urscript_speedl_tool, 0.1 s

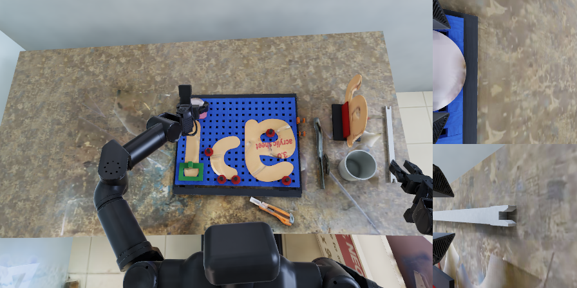R 628 1070 216, 8 70 71, -99 0 11, 43. L -205 1101 530, 2 76 65, 100 0 -4, 93. Camera 1127, -9 95 28, 100 9 0

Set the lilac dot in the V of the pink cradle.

speedl(in_tool([0.000, 0.000, 0.000, 0.00, 0.00, 0.00]), a=5) # right
rq_move(152) # right
speedl(in_tool([-0.006, 0.000, 0.006, 0.05, 0.02, -0.03]), a=5) # left
rq_move(0) # left
